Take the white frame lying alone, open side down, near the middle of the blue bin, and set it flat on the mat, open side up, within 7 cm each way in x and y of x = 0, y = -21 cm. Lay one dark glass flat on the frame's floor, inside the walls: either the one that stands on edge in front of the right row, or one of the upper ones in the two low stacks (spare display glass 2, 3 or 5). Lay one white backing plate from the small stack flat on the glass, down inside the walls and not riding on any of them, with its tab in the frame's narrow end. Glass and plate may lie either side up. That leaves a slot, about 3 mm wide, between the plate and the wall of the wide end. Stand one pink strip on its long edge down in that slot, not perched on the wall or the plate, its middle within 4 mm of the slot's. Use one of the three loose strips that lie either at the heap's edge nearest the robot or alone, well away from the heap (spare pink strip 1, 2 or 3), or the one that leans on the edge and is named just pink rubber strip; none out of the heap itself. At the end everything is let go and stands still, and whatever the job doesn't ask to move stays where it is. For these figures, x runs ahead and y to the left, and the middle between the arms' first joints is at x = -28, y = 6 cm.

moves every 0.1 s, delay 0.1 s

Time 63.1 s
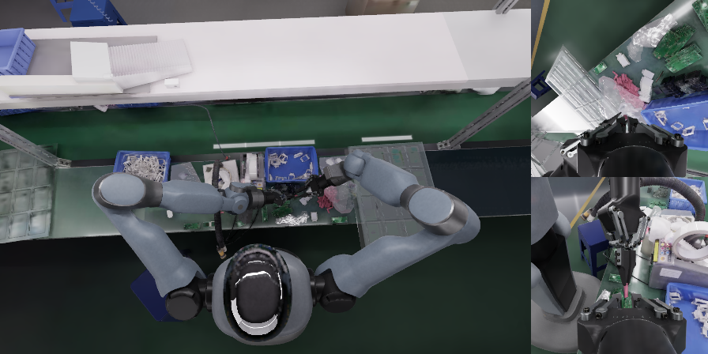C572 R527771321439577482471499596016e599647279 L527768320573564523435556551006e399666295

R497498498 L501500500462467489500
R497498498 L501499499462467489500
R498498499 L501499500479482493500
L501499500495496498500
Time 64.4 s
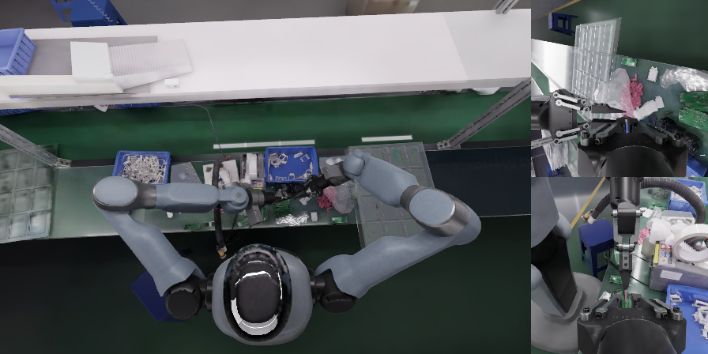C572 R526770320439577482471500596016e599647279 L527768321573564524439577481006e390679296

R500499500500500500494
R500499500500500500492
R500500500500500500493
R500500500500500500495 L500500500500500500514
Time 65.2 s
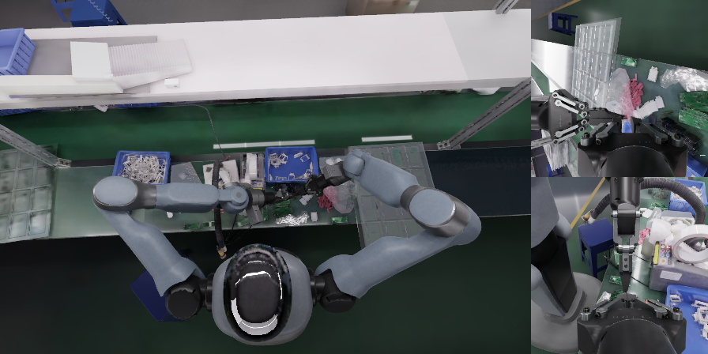C572 R526770321439577482471500596001e599647278 L527768321573564524439577481016e390679296

Re504503499
Re504503499
hold
hold
hold
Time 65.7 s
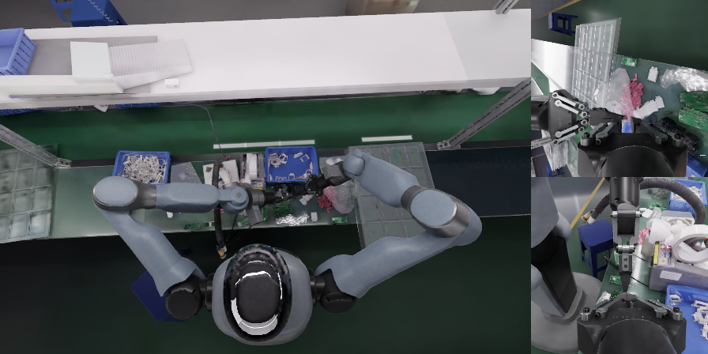C572 R526770321439577482471500596001e599647278 L527768321573564524439577481016e390678295

R503502501 L496496498
R505505502 L491493497
R514515502501502497500 L480484494
R521524502503504494500 L472477492
R526538497506509487500 L468472491
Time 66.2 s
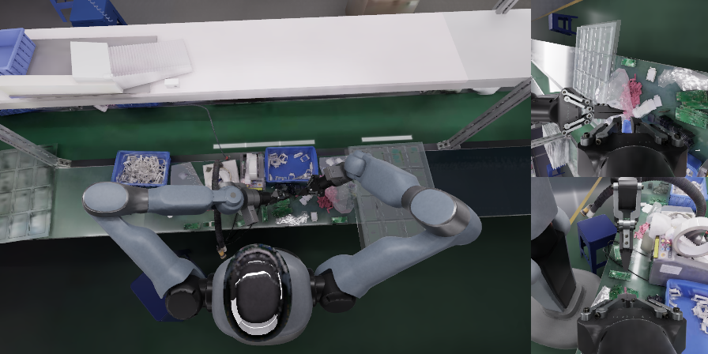C572 R530774321441579484472498596001e599647279 L521763320573564524439577481016e384677289

R529548493510512480500 L467471489
R529550485510512478500 L468472489
R529549483510512479500e491500512 L469473490
R529550483509512479500e493511524 L478481493
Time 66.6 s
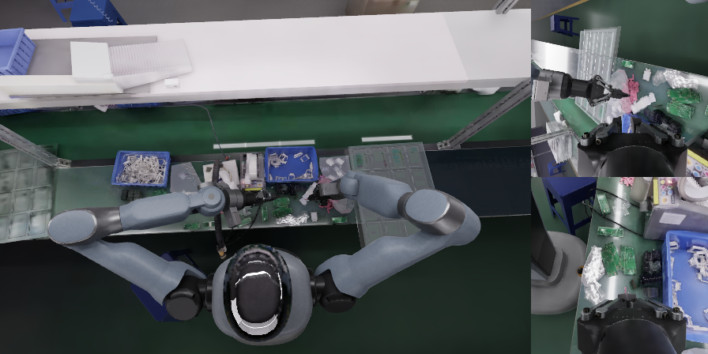C572 R543793322464593508488487598001e596645280 L508752316573564524439577481016e371675271

R527550483509512479500 L486487496
R515541484505507487500 L493495497
R505534483500503495500 L498499499
R503523492 L500501498
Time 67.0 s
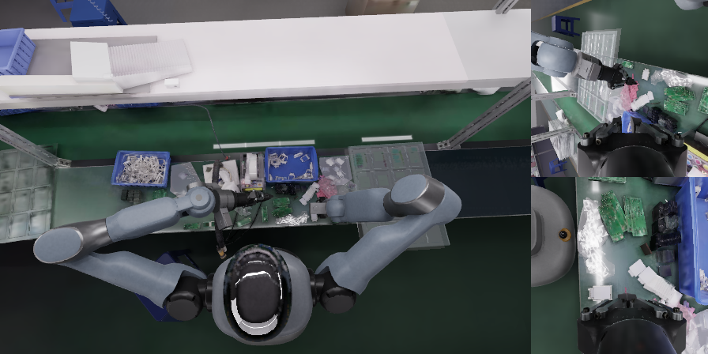C572 R553811318489597522498477597001e594653291 L503747314573564524439577481016e366677262

R502516494
R501509497
R501504498
hold
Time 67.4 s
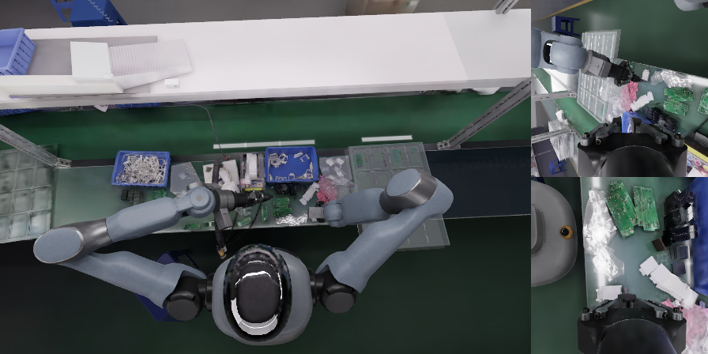C572 R553817315490597522499478598001e594659296 L503747314573564524439577481016e366677262

hold
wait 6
R499501498500499500500
R499501497
R499501495
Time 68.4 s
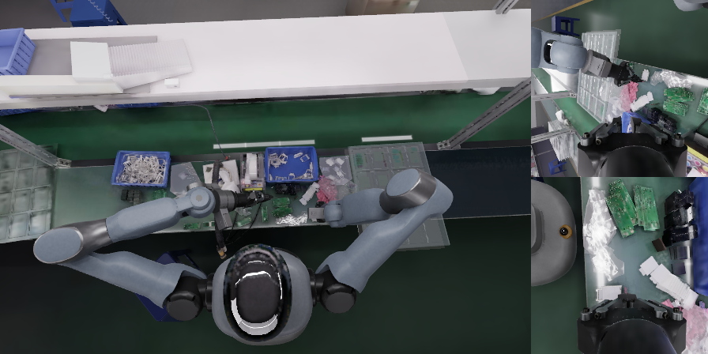C572 R553817315490597522498477597001e594659296 L503747314573564524439577481016e366677262

R500500496
R501500496
R501500498
R501500500
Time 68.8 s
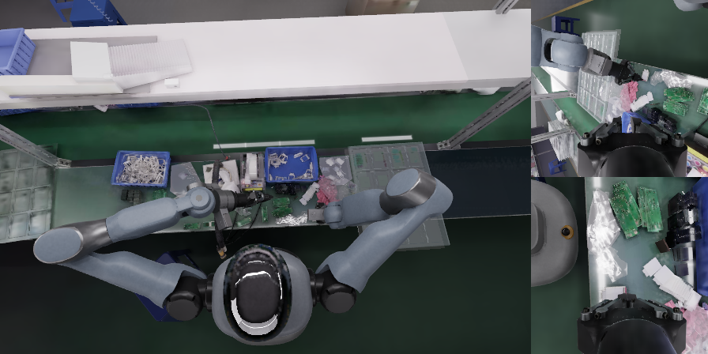C572 R553817313490597522498478597001e595659296 L503747314573564524439577481016e366677262

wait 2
R501501500
hold
R501502499
R500502499
R500502499
R500501499
